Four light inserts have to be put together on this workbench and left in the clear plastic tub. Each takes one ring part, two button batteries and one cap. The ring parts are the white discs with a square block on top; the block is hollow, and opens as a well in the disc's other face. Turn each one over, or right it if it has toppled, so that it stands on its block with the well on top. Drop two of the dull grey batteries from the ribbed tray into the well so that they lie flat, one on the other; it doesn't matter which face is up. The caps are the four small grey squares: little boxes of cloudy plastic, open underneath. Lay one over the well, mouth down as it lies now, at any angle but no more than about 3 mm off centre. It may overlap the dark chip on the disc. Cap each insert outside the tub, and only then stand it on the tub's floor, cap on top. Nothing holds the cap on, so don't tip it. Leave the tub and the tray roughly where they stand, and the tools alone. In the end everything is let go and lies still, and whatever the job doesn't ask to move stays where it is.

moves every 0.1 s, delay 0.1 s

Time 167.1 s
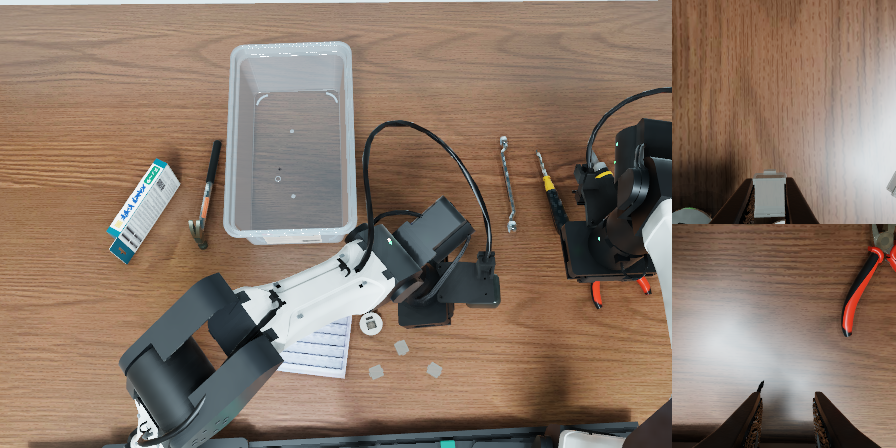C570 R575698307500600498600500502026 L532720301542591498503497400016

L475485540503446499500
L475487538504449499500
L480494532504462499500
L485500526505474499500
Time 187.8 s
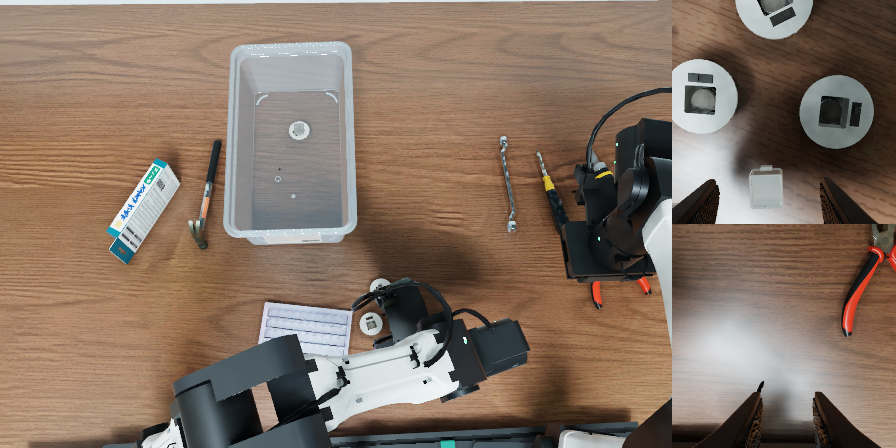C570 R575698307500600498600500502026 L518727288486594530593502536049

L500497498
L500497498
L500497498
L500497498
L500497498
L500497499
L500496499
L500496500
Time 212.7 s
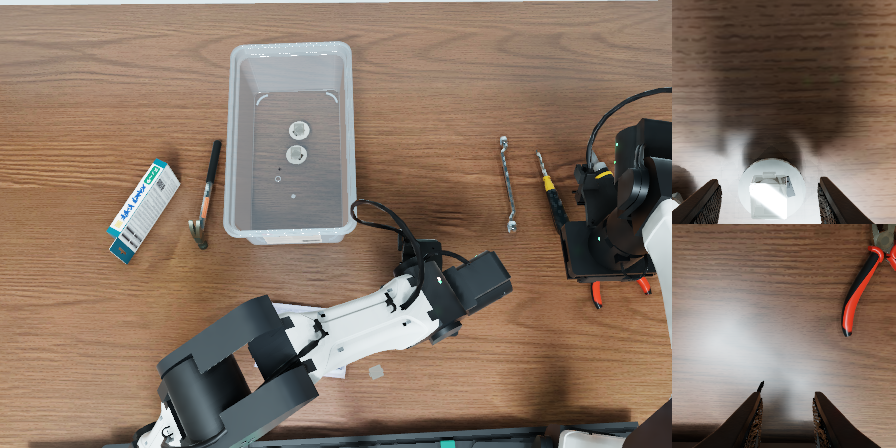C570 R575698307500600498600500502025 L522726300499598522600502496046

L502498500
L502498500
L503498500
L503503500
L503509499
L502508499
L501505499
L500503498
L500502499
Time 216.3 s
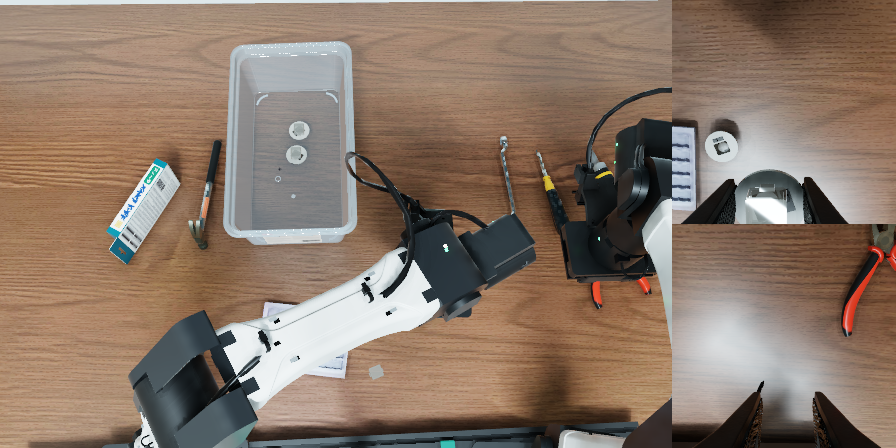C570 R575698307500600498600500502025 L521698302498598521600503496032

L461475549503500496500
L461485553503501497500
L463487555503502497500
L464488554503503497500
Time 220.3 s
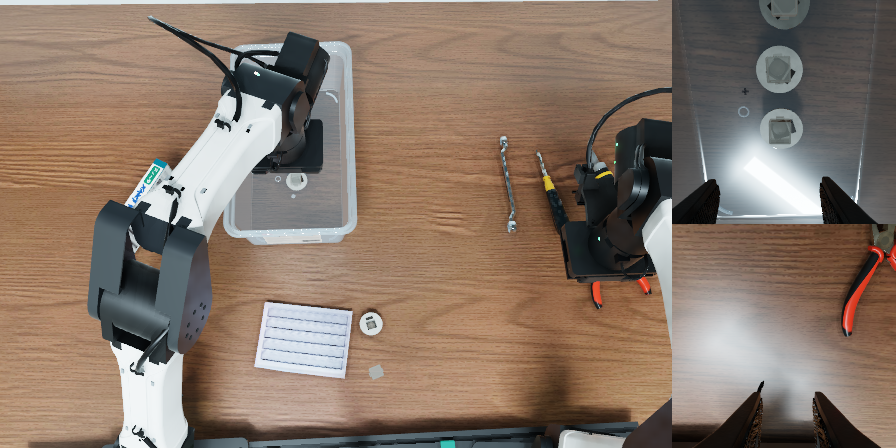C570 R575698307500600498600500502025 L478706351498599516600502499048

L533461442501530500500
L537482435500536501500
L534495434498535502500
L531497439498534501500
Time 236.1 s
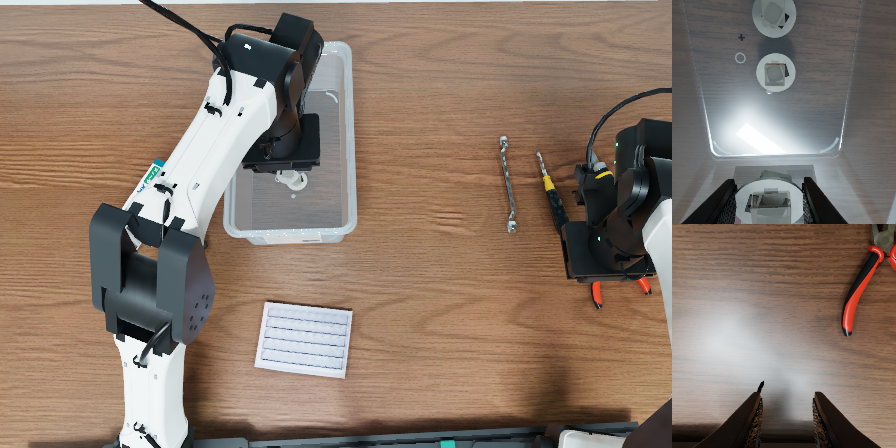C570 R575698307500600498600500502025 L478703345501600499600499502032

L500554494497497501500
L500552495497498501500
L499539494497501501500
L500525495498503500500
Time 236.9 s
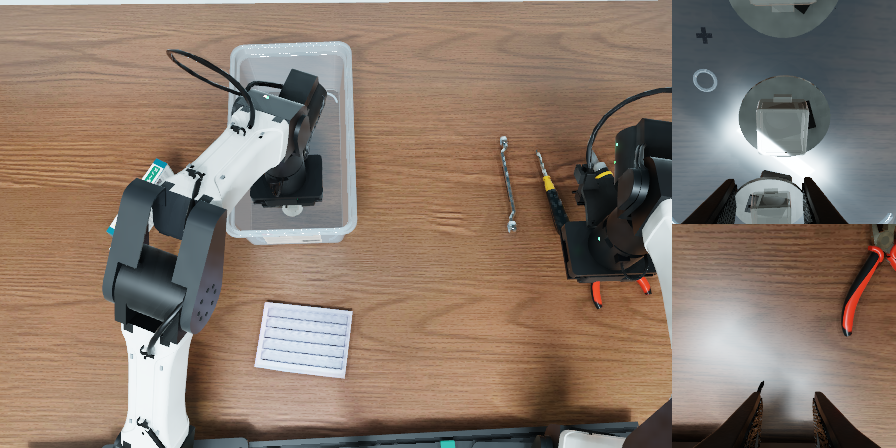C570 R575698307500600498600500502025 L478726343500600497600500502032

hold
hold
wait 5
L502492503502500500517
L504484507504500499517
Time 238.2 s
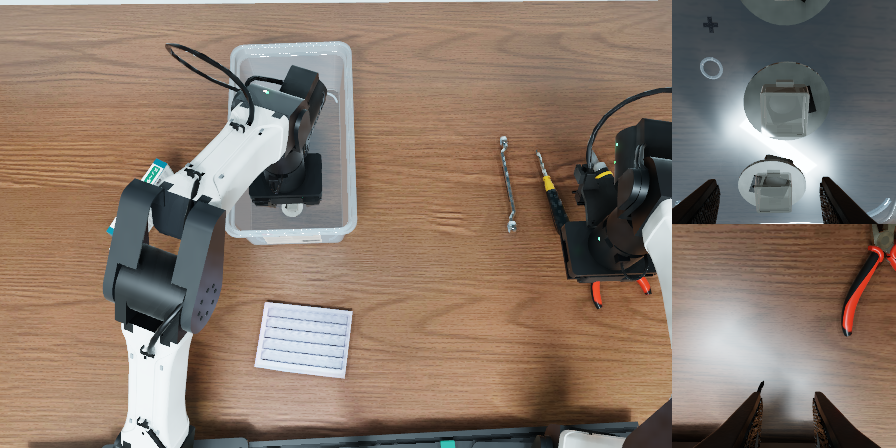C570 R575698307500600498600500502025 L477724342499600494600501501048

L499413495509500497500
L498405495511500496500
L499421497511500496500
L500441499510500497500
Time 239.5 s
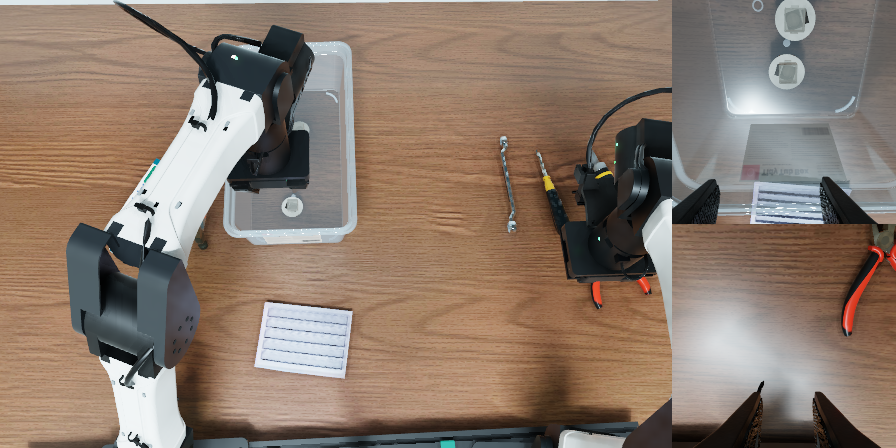C570 R575698307500600498600500502025 L475697336499600495600501501048

L501495499
L501494500
L501494500
L501494500
L501494500
L501494500
L501494500
L501494500
L501494500
L501494500
L501494500
L501494500
L500494500
L500494500
L500495500
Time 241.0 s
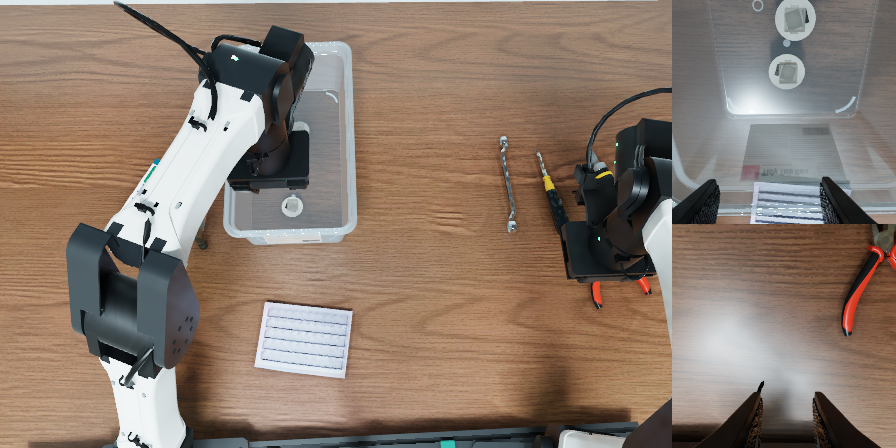C570 R575698307500600498600500502025 L475696336499600495600501501048

L500496500
L500496500
L501497500
L501497500
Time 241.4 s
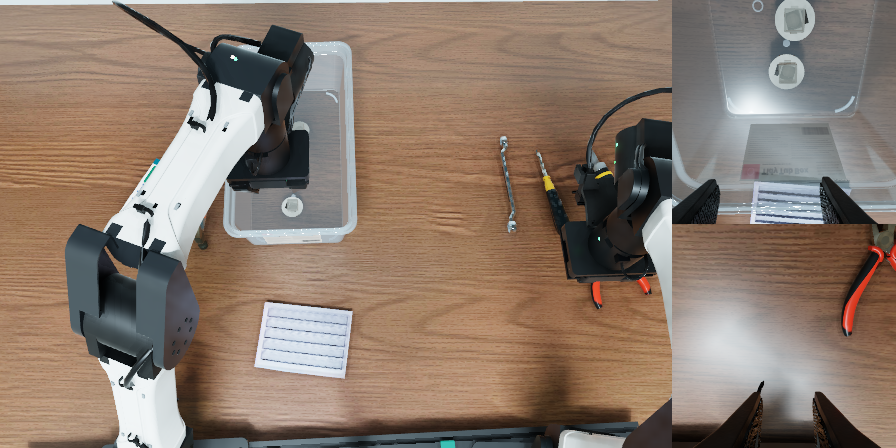C570 R575698307500600498600500502025 L475696336500600495600501501048

L500497500
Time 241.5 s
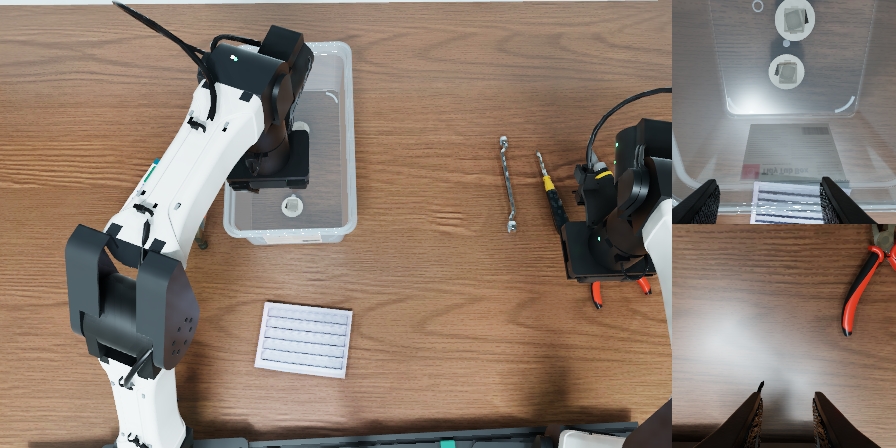C570 R575698307500600498600500502025 L475696336500600495600501501048

done
